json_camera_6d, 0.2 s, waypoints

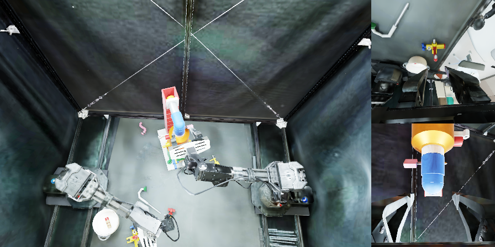R -11 34 904, -28 -55 79, -95 25 -17, 61. L -199 467 957, -38 50 78, 32 86 -40, 43. Camera 1226, 4 -44 -90
{"right": {"position": [-0.011, 0.034, 0.904], "rotation": [0.104, 0.800, 0.592, -0.955, 0.247, -0.166], "gripper": 0.061}, "left": {"position": [-0.199, 0.467, 0.957], "rotation": [0.867, -0.093, 0.489, 0.317, 0.860, -0.399], "gripper": 0.043}}

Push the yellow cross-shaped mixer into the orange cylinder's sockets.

{"right": {"position": [-0.012, 0.034, 0.904], "rotation": [0.104, 0.800, 0.591, -0.955, 0.247, -0.166], "gripper": 0.062}, "left": {"position": [-0.210, 0.466, 0.948], "rotation": [0.929, -0.184, 0.320, 0.310, 0.861, -0.404], "gripper": 0.043}}
